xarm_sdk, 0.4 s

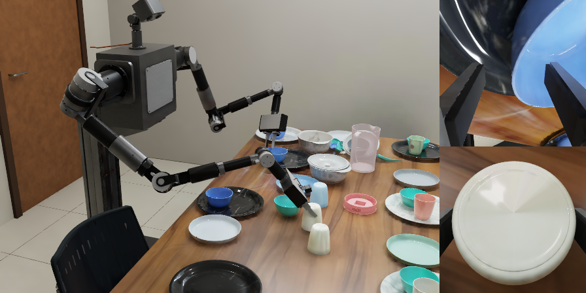R 725 -71 82, 60 25 -76, 38 -93 -1, 64. L 399 582 66, 0 -50 -87, 84 -47 27, 35. Camera 946 -1679 907, -32 88 -34, 94 34 0
right.set_servo_cartesian([724.6, -71.3, 81.8, -179.5, -40.4, 21.7])
right.set_gripper_position(664)
left.set_servo_cartesian([399.4, 582.4, 65.6, 162.8, 24.6, 53.3])
left.set_gripper_position(361)

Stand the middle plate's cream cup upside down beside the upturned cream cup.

right.set_servo_cartesian([723.9, -70.4, 78.2, -179.5, -40.4, 22.2])
right.set_gripper_position(850)
left.set_servo_cartesian([398.2, 578.3, 58.0, 163.1, 24.9, 53.0])
left.set_gripper_position(0)
